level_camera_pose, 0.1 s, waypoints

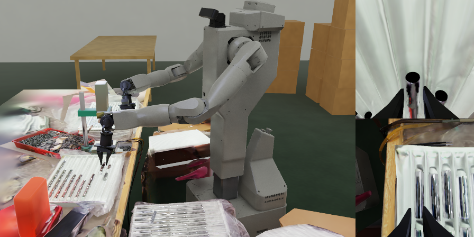R -305 757 2067, 11 83 -55, -99 11 -4, 13. L -367 815 1588, -11 96 -24, 99 11 -1, 22. Camera 840, 0 34 94, 100 0 0
R424689767511583445401511496013 L408704647489596476599511499022

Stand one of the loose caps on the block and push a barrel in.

R423690767511583445401511497015 L408704647489596476599511498022
